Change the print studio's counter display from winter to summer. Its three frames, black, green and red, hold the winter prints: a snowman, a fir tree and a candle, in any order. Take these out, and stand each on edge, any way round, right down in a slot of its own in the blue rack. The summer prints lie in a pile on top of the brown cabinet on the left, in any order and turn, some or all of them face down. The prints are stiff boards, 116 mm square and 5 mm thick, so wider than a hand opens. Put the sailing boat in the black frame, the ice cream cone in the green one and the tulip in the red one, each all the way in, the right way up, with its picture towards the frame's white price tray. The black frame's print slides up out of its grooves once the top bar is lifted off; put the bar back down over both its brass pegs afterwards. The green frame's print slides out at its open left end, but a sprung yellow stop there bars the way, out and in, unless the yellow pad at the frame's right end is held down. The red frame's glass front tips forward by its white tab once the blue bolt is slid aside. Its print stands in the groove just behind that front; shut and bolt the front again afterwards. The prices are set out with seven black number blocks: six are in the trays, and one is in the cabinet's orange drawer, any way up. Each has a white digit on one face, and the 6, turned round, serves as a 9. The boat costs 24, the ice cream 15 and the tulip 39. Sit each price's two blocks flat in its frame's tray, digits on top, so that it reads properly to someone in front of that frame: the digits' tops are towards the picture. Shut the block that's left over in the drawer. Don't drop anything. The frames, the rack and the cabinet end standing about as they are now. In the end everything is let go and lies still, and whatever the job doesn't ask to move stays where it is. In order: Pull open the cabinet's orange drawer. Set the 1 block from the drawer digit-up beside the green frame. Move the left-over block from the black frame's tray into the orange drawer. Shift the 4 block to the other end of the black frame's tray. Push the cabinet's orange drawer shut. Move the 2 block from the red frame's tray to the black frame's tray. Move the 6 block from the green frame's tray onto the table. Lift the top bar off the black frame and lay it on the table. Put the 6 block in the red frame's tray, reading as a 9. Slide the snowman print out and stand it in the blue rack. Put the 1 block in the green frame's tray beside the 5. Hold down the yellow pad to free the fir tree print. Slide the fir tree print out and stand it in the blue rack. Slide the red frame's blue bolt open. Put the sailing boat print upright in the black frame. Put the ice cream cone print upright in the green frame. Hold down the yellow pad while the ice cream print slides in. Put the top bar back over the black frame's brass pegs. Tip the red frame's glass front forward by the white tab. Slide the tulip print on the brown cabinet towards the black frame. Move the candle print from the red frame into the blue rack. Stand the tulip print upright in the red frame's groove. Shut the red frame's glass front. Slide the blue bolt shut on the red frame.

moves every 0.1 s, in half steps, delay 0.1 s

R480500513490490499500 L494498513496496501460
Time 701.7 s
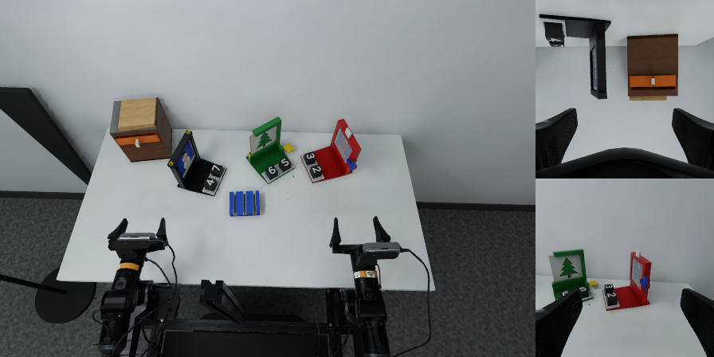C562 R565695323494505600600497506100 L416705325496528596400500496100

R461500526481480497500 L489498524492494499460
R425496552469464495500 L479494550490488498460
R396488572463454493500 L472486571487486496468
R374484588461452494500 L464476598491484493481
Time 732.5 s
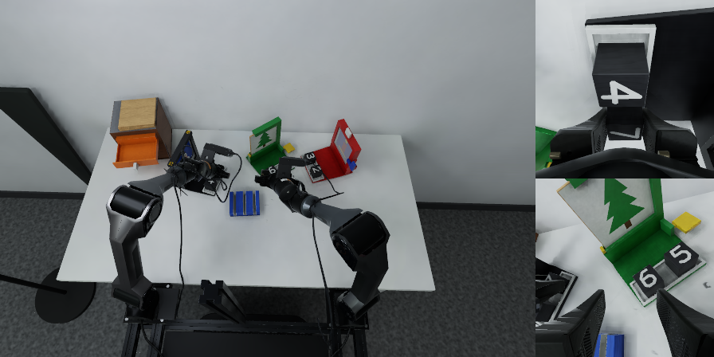C562 R507727376469565569593535509052 L458741389513588545404500529034

L504404499
R476498500500484500500 L508380497505498503490
R451496499498468498500 L506362489505496509490
R408494495495442497500 L489350483505494509490
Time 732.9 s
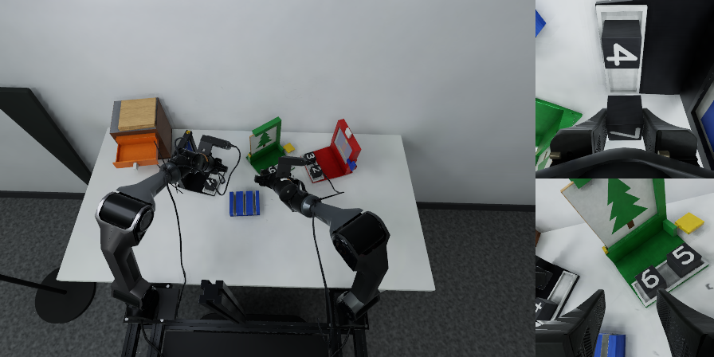C562 R505726377466565568593535512052 L458727388512588545404499528034

R379496492495424495500 L473344482507492509490
R364500486501412490500 L447350484509490505490
R362502482504408489500 L427356487508488501490
R366504484511410480500 L394382494506482499490
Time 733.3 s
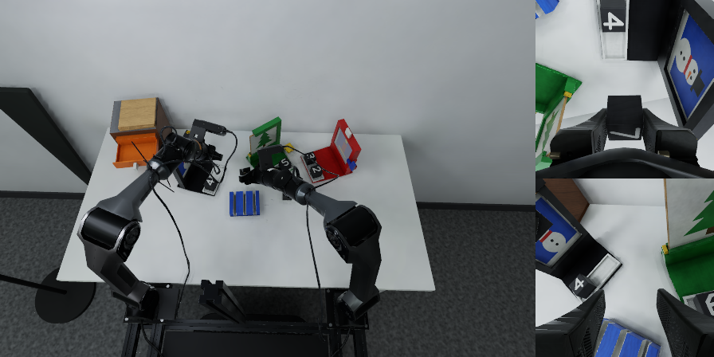C562 R486723377442566549580535549052 L453704386507587549403494524034

R372508483516412473500 L376404496504480499490
R380518482523418464500 L363442502499476496490
R383526475524422460500 L355466505497472496490
R410548477521442465500 L354490510497470494490
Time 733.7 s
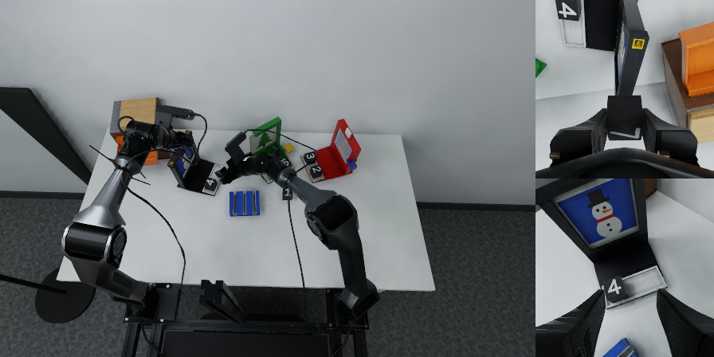C562 R461722378433571523546515588052 L428690386499587550400495508034

R435568481516458469500 L356504511497470494490
R466574489508478483500 L363524514499472494490
R485572492502490490500 L367542516499474492490
R495548495 L399556517499480494490
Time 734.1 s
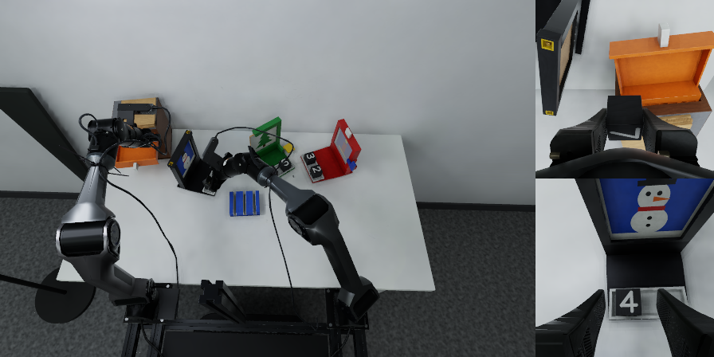C562 R453732376439578515529504596052 L403693388493588548401498490034

R496526499 L429566515501486496490
R498514500 L463564512502492498490
R498512498 L487556510
R498514498 L495532509
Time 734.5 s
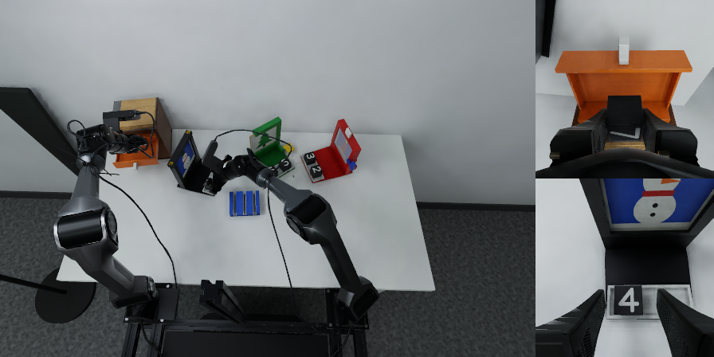C562 R453734376440578516529503596052 L394703389492588547401499484034

R498514498 L499514508
R497512496 L501504508
R499508496 L501502506
R499504496 L501502506
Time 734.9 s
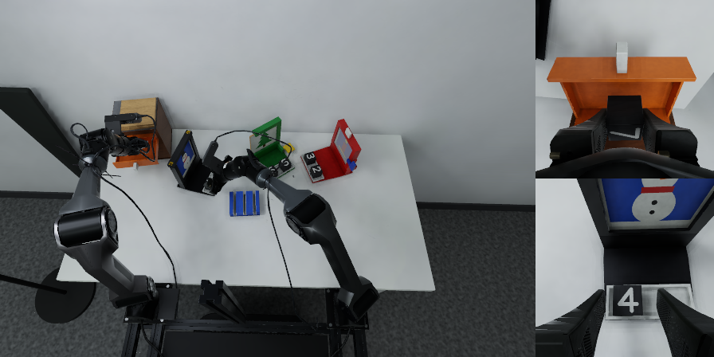C562 R453735376440578516530503595052 L394705389492588547401499484034

L501502504
L501502504
hold
hold
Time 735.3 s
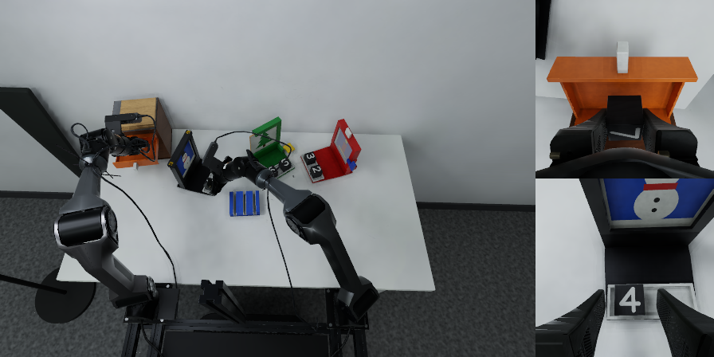C562 R453735376440578516530504595052 L394706389492588547401500483034

hold
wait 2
R498518500 L500512502
R496538501 L500524502
R496550501 L500534502
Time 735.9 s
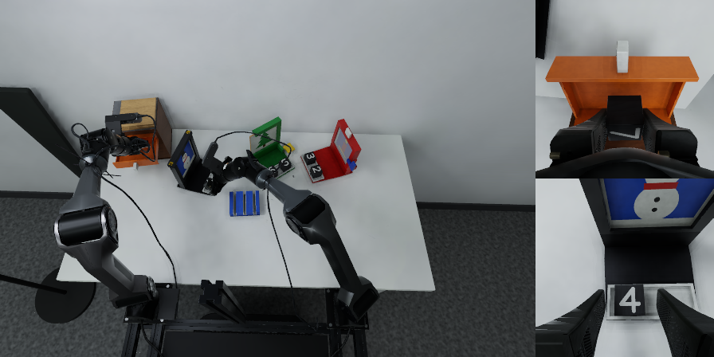C562 R453736376439578516530503595052 L394706390492587548401500483034

R498556498 L502540500
R498538498 L502528500
R498518500 L504516499
L504506499
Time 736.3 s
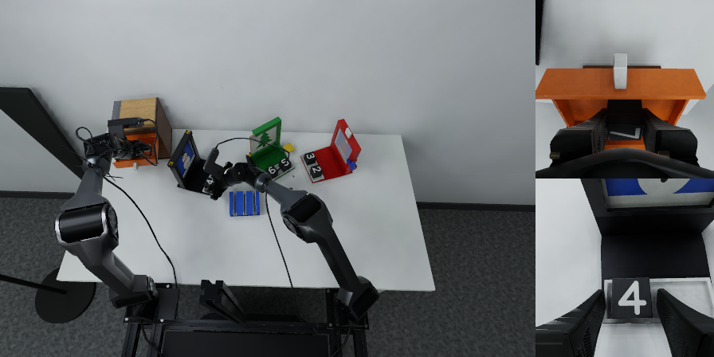C562 R452744375440578516530504595052 L393711390492588548401500483034

L504504497
L504504497
L506504497
L504502497498502498519
L502502498498502500519
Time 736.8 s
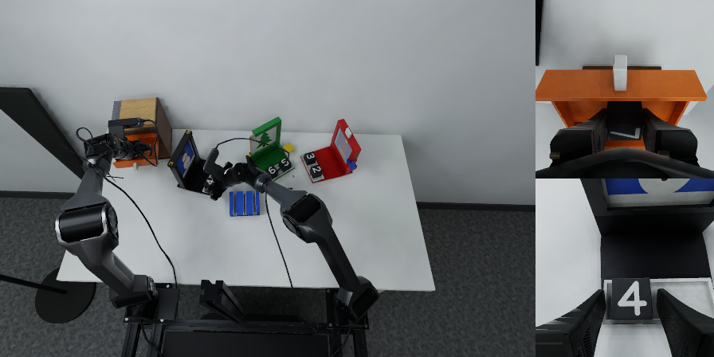C562 R452744375440578516530504595052 L393711390492588548401500483035

L502500498500500500515
hold
hold
hold
